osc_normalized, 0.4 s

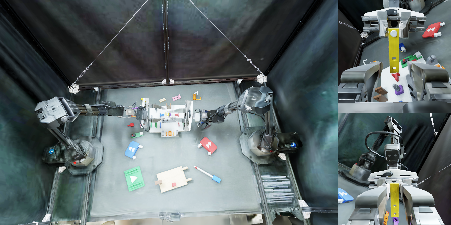R 138 3 173, 0 96 27, 87 -13 47, 16. L 162 34 135, -1 -97 -25, -87 13 -48, 39. Camera -269 8 1036, 44 -1 -90, -5 -100 -2

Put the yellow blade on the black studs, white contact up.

[0.000, 0.000, 0.000, 0.000, 0.000, 0.000, 1.00, -0.003, 0.002, -0.003, 0.000, 0.000, 0.000, -0.23]
